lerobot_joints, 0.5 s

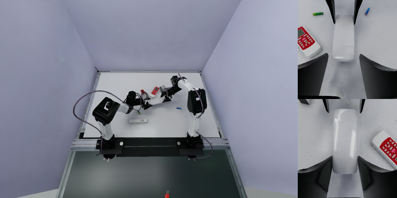R joints 12 121 94 -67 -54 -97, 357 -109 83, -21 78 -59, 96 28 3, 50. L joints -31 106 41 49 42 12, 327 -7 88, 28 -94 -21, -96 -28 -3, 65. Camera -171 21 957, 52 -1 -85, -1 -100 1
{"right_j1.pos": 12.3, "right_j2.pos": 121.0, "right_j3.pos": 93.7, "right_j4.pos": -66.7, "right_j5.pos": -54.0, "right_j6.pos": -97.0, "right_grip.pos": 52, "left_j1.pos": -30.7, "left_j2.pos": 105.7, "left_j3.pos": 41.2, "left_j4.pos": 48.9, "left_j5.pos": 42.2, "left_j6.pos": 12.5, "left_grip.pos": 69}

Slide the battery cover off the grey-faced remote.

{"right_j1.pos": 12.4, "right_j2.pos": 121.2, "right_j3.pos": 94.0, "right_j4.pos": -66.9, "right_j5.pos": -53.9, "right_j6.pos": -96.9, "right_grip.pos": 7, "left_j1.pos": -30.8, "left_j2.pos": 105.6, "left_j3.pos": 41.2, "left_j4.pos": 48.9, "left_j5.pos": 42.0, "left_j6.pos": 12.5, "left_grip.pos": 40}
